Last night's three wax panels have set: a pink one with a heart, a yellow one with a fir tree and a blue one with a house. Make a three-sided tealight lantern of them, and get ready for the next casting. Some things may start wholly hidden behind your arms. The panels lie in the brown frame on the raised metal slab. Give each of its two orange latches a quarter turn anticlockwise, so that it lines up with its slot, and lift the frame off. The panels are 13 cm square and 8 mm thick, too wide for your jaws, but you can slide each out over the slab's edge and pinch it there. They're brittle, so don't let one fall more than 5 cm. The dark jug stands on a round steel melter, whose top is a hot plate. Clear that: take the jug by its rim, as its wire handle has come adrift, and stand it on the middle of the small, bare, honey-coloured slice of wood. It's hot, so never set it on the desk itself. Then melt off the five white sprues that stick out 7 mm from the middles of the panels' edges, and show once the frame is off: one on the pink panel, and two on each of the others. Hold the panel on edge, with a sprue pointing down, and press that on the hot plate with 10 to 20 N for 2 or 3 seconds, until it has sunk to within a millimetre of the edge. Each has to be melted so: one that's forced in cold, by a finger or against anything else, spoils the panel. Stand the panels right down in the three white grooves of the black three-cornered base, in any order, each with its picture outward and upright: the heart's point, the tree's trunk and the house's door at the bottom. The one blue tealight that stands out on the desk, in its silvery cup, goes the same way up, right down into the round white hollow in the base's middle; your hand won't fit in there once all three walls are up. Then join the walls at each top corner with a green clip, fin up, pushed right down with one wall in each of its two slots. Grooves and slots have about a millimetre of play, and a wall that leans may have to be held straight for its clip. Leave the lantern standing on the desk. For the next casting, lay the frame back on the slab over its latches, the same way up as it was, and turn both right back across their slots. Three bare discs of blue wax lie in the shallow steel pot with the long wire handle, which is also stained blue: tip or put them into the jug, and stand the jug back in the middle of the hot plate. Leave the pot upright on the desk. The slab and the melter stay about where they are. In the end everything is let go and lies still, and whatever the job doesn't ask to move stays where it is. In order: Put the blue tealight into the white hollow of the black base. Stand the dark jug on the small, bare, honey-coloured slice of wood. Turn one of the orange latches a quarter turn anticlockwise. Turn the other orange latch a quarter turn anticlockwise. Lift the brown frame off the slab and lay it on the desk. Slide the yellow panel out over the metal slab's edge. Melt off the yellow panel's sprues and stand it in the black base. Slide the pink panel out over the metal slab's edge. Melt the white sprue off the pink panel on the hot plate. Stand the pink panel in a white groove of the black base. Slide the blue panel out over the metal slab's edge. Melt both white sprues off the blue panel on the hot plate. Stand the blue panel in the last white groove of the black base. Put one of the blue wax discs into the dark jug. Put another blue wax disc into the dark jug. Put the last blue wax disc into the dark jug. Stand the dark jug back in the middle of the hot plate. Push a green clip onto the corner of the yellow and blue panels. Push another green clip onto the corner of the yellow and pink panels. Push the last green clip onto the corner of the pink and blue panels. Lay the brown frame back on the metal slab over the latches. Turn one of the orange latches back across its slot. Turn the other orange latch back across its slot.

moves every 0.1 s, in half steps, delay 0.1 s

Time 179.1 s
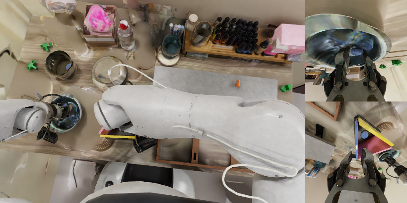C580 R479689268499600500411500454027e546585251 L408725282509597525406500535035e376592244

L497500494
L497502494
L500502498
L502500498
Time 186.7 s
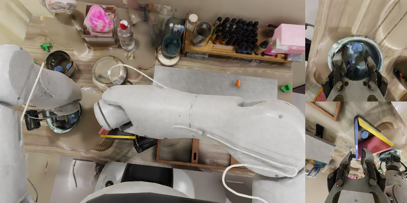C580 R479689268499600500411500454027e546585251 L402722272456588485467500594044e433586275

L487518496500500500460e517518503
L494506499500500500460e518508501
L496498501500500500467
L498500500500500500467
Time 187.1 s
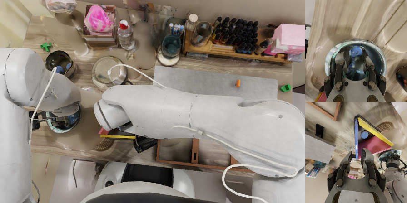C580 R479689268499600500411500454027e546585251 L401725272456588485467500594033e436589276

L498500500500500500468
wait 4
L498468498
L500436498
L501422504502496500490e523426481
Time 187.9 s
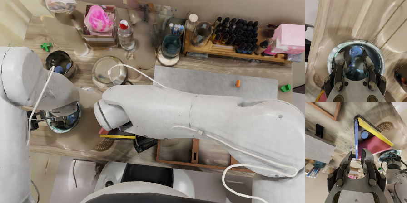C580 R479689268499600500411500454027e546585251 L400721271456588484467500594033e436586275

L501426506504494497490e527428479
L500450512513482492490
L501472516521468484490
L502478520528456476490
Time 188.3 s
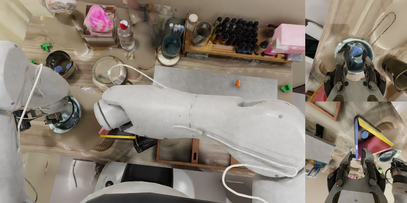C580 R479689268499600500411500454027e546585251 L401709273462591486458496591033e435573271

L503476526533448471490
L503474528535444469490
L505474526535444469490
L505474526535444469490
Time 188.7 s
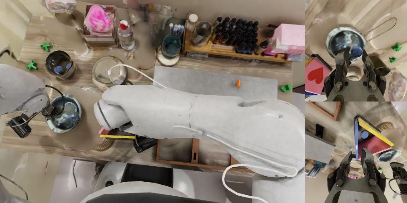C580 R479689268499600500411500454027e546585251 L402704279485599499427489567033e419564264

L505474526535446469490
L503474526535446471490
L505476526535444469490
L507476525535444469490
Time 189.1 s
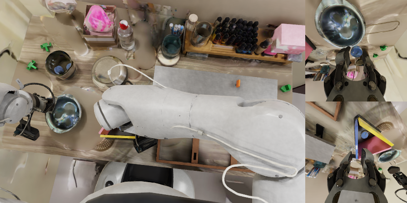C580 R479689268499600500411500454027e546585251 L403699285502597523405495531033e402560254

L505476526535446469490
L506474523535446469490
L504476524533446467490
L506476523533446467490
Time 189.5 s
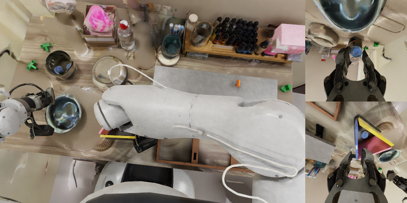C580 R479689268499600500411500454027e546585251 L403694291509586550401514493033e388563243

L505476526535446469490
L508476523534446467490
L508478523533446467490
L507482525526446465490
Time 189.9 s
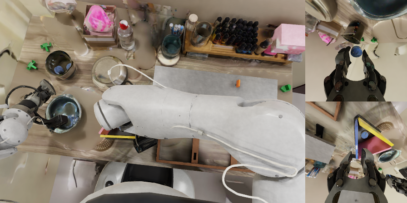C580 R479689268499600500411500454027e546585251 L403689297501569572416540463033e376572234

L509484529523446461490
L510490533510446457490e466574458
L513498534497446452490
L512496542493450450490
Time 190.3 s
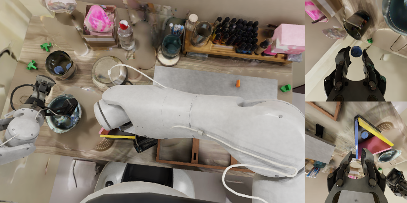C580 R479689268499600500411500454027e546585251 L404687302488563577451564440033e368587226

L510498543489454451490
L508500543486454450490
L507500546488454449490
L506500544488454449490
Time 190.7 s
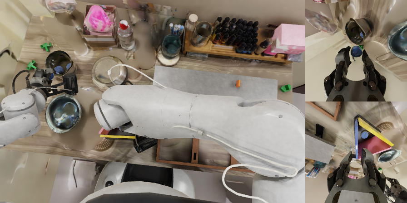C580 R479689268499600500411500454027e546585251 L405689309488575565500565424032e366598222

L506502542486452448490
L506500544486452450490
L506500544486452450490
L508500543486452448490
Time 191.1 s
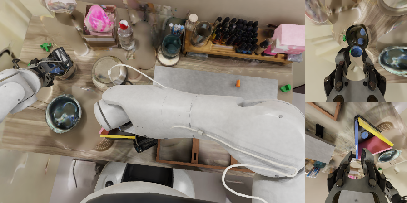C580 R479689268499600500411500454027e546585251 L406691316497585552548547426032e367612220

L506502542486452448490
L506502542486454450490
L503502540487454452490
L504508532491466463490
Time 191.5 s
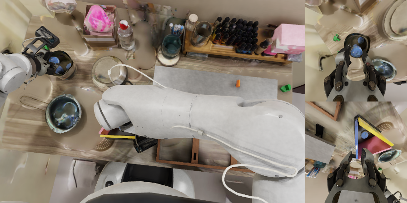C580 R479689268499600500411500454027e546585251 L408693323513589544582515445032e371625222

L502518522494478477490
L502532512496490489490
L503538506499496494490
L502542500
